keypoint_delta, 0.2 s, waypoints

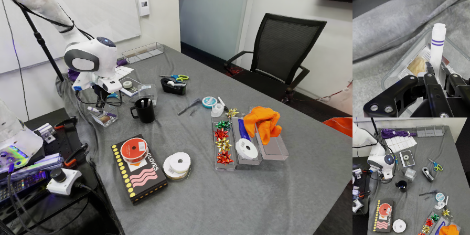R -398 541 660, -37 93 -3, -7 0 100, 14. Camera 607, -4 68 73, 100 6 0

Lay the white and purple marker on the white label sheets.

R496472497497500512498500483
